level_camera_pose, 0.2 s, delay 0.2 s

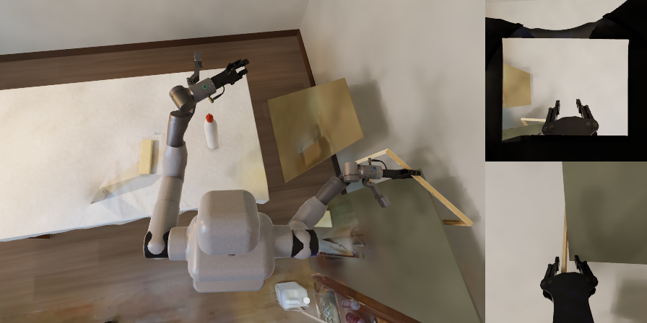R 750 962 270, 100 -5 -4, 5 100 3, 40. L 50 765 607, 82 0 57, 0 -100 1, 44. Camera 1218, 5 95 31, 100 -6 0
R687741317600495496505600503040 L513691402582500557500400501044

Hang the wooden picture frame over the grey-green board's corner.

R682740314600494496506600503039 L513691402582500557500400501045
